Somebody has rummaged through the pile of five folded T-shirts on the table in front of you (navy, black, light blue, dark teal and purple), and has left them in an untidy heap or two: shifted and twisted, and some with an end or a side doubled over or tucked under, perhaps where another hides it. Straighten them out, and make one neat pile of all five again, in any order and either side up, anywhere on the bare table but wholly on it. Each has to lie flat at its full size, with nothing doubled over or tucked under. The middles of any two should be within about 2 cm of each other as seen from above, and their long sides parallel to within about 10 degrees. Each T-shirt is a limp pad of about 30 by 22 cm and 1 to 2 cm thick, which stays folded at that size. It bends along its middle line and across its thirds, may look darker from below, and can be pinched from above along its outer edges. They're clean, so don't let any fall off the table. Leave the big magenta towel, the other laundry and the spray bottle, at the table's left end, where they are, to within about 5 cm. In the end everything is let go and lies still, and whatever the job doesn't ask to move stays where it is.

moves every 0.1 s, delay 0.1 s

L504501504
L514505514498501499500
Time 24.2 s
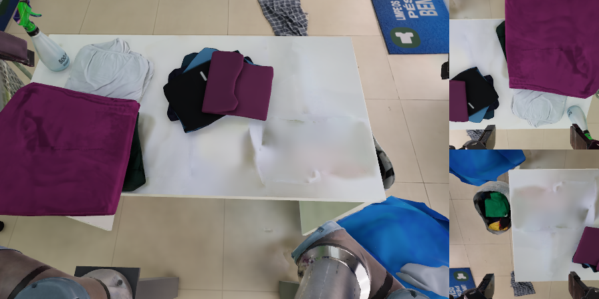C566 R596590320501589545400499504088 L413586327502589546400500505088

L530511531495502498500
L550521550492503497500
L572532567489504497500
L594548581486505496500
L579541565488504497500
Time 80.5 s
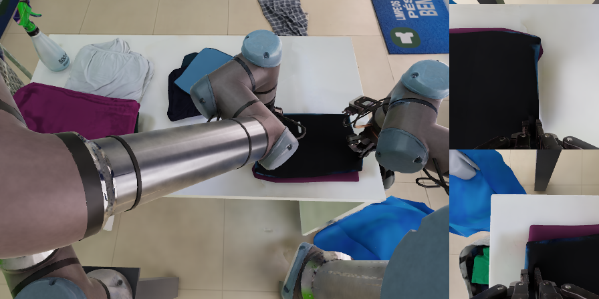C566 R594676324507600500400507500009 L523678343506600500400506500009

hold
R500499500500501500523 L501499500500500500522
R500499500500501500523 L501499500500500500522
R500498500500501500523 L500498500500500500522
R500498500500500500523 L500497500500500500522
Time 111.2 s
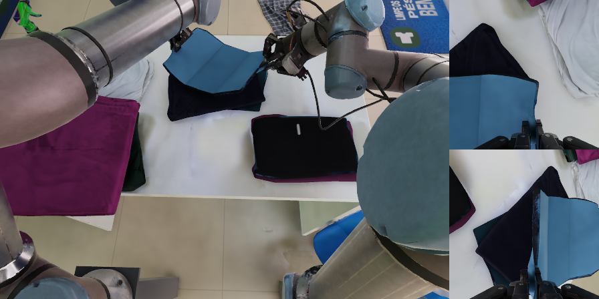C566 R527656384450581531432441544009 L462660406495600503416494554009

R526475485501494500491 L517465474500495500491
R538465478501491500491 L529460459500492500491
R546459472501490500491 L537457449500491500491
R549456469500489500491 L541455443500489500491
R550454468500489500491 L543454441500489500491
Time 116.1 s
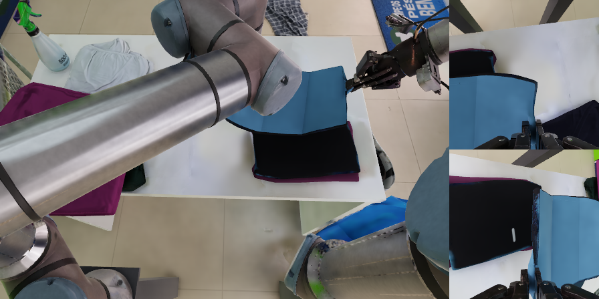C566 R576641353442581509420441513009 L506642348495600501402495518009

R512514490499497500492 L514512484500497500491
R512514490499497501492 L514512484500497500491
R512515490499496501492 L514512484501496500491
R510512492499497501492 L512510487501497500491
R510513492500497501492 L512510487501497500491
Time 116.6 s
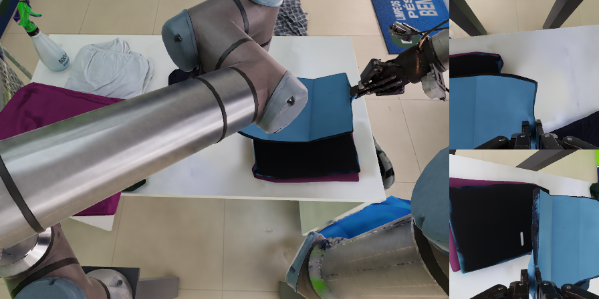C566 R580644351442581507420441510009 L509646343494600501401494515009

R510513491 L511511487
R510515491500497500492 L512512486500497500491
R511516490499497500491 L512513486500497500491
R512516491499497500492 L513514485500497500491
R512516490499497500492 L513515485500497500491
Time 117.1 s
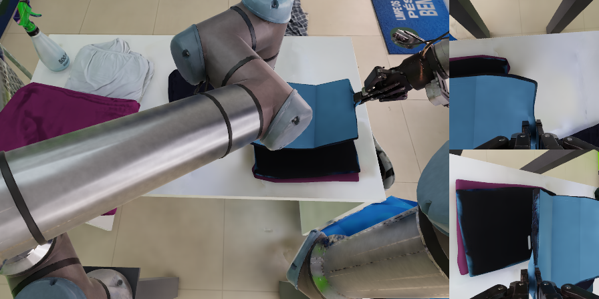C566 R583648348442581506419441508009 L513649339494600501401494512009

R512516490499497500491 L513516484500496500491
R509514492 L511513487
R509515492500497501492 L510514488
R509516492 L510514488
R509517492500497501491 L511516488500497500491
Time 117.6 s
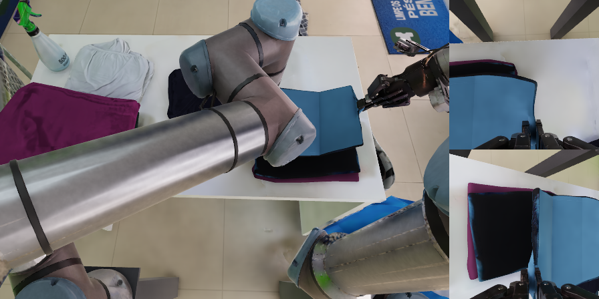C566 R586652346442581504419442506009 L516653335495600501401495509009

R510518492500497501491 L511517487
R510519492500497500492 L511518487500497500491
R510519492 L511518487
R510518492499497500492 L511518487500497500491
R508516493 L509515489
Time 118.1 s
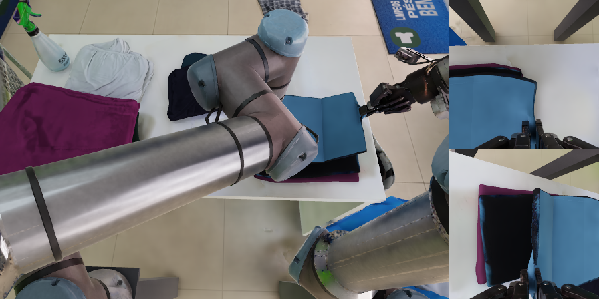C566 R589657344441581503419441504009 L519658331495600501400495507009

R507515494 L508515491
R505515495 L506515493
R504515495 L505515494
R503515496 L505515495
R503515496500499501492 L504514495500499500491
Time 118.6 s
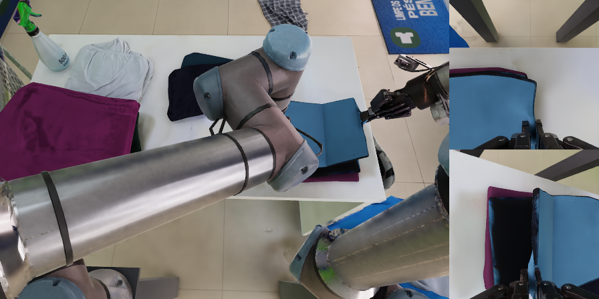C566 R592661343442581501419441503009 L521662328495600501400495505009

R502514497 L504513496
R502512497 L503512496
R501511497 L503511497
R501510497 L503510497
R501509497 L503509497
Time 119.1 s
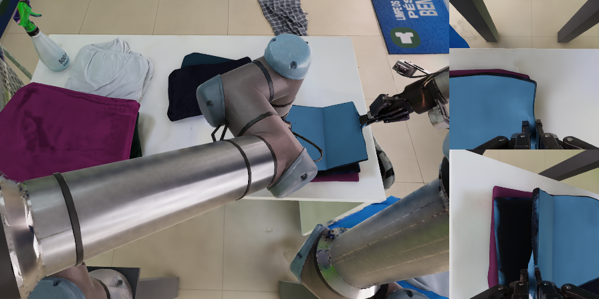C566 R592665342441581501419441502009 L522665327495600501400495504009

R501509497 L503508498500499500491
R501508498500499500492 L502507498
R501507498 L502507498
R500507498 L502506498
R500506498 L502506498
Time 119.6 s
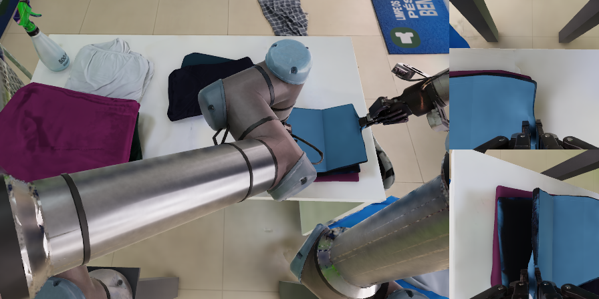C566 R593667342441581501419441501009 L523668326495600501400495504009

R500506498 L501505498
R500506498 L501505499
R500506498 L501505499
R500505498 L501505499
R500505498 L502505499
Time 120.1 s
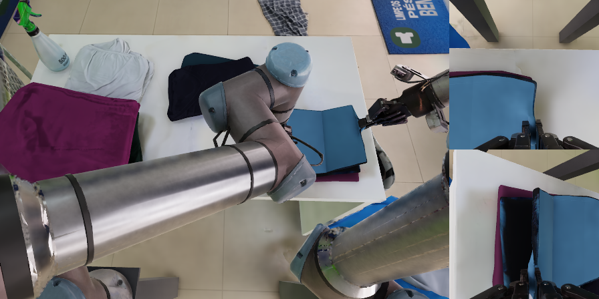C566 R593668342441581501419441501009 L523669326495600501400495504009

R500505498 L502505498
R500505498 L502505498
R500506497 L502505498
R500505498 L501505498500499500491
R500504498 L501504499
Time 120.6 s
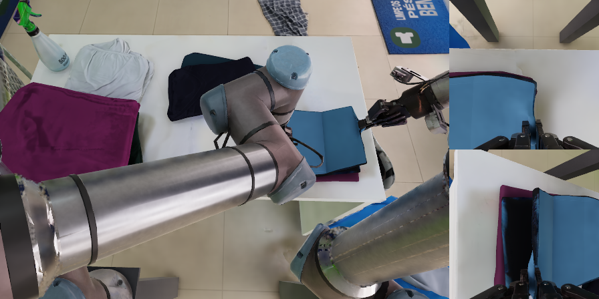C566 R593669341441581501419441501009 L524670326495600501400495504009

R500503498 L501503499
R500503498 L501502500
R499502498
R499502498
hold
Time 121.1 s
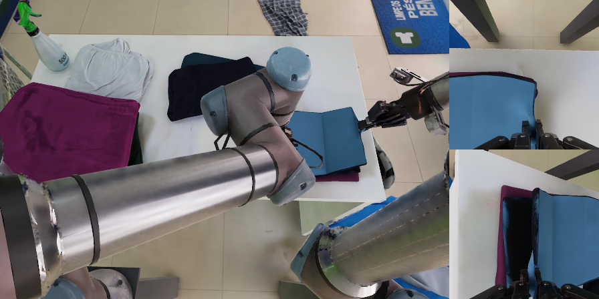C566 R594670341441581501419441501009 L524671325495600500400495503009

hold
hold
hold
hold
hold
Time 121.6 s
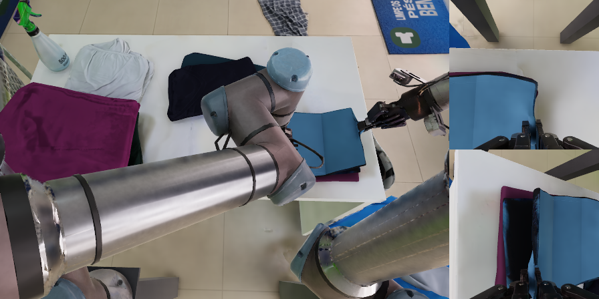C566 R593670341441581501419441501009 L524671325495600500400495503009

hold
hold
hold
hold
hold
R500499501500499500523 L499500500500500500522
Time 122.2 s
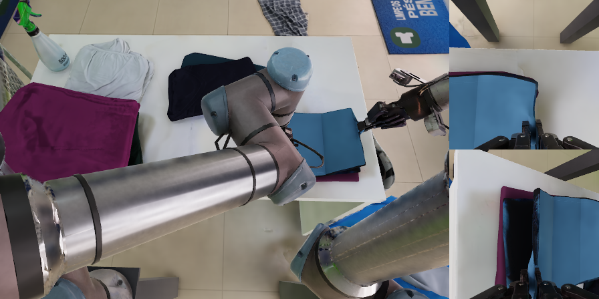C566 R593670341441581501419441501009 L524671325495600500400495503009

R500499501500499500523 L499500500500500500522
R500498501500499500523 L499499500500500500522
R501498501500499500523 L499498500500500500522
R495481505500500500515 L494481503500500500511
R490465509 L487465506
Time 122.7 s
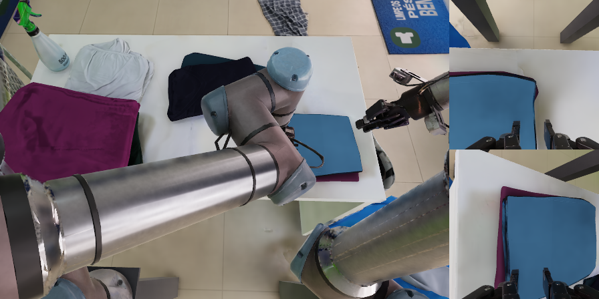C566 R593670341441581500419441500032 L524671325495600501400495503031

R474453522502493498500 L478453513500492500500
R461445534505486496500 L471446518500484500500
R449444543507479494500 L465443521500476499500
R457456535506481495500 L472456517500479499500
R454457538507479494500 L470456517500476499500
